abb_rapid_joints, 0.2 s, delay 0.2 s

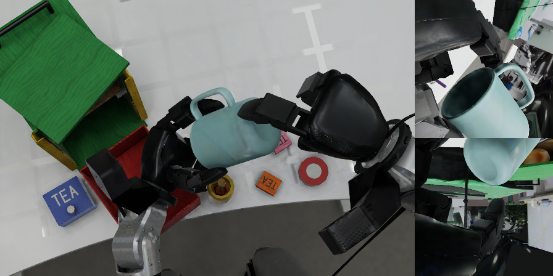R joints -21 -51 2 -33 -14 -4 17, 269 -67 308, 30 55 -78, 38 68 63, 88, tips -14 35 130, -13 136 128, -47 46 60. L joints -9 -2 -1 -6 -31 29 -18, 291 -1 241, -10 -83 54, -99 16 6, 75, tips -4 -40 129, -5 -129 136, -43 -44 60. Camera 124 45 951, 23 -5 -97, -20 -98 0
T_ROB_R: MoveAbsJ [-20.9,-50.6,1.7,-33.4,-14.4,-4.2,17.2], vmax, fine, tool0;
T_ROB_R: g_MoveTo 87.9;
T_ROB_R: Set_thumb [-13.9,35.1,129.9];
T_ROB_R: Set_index [-13.2,136.4,128.0];
T_ROB_R: Set_middle [-46.5,45.6,60.4];
T_ROB_L: MoveAbsJ [-9.0,-2.0,-1.1,-6.1,-30.9,28.7,-18.2], vmax, fine, tool0;
T_ROB_L: g_MoveTo 75.3;
T_ROB_L: Set_thumb [-4.2,-39.9,129.1];
T_ROB_L: Set_index [-5.1,-128.6,136.3];
T_ROB_L: Set_middle [-43.1,-43.6,59.7];

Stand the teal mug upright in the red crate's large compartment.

T_ROB_R: MoveAbsJ [4.7,-48.6,-21.7,-35.2,-2.6,-2.6,17.4], vmax, fine, tool0;
T_ROB_R: g_MoveTo 94.3;
T_ROB_R: Set_thumb [-13.8,35.8,130.0];
T_ROB_R: Set_index [-13.1,135.9,128.1];
T_ROB_L: MoveAbsJ [-14.8,10.1,-7.3,-13.6,-17.2,27.0,-16.4], vmax, fine, tool0;
T_ROB_L: g_MoveTo 32.2;
T_ROB_L: Set_thumb [-4.1,-40.0,129.1];
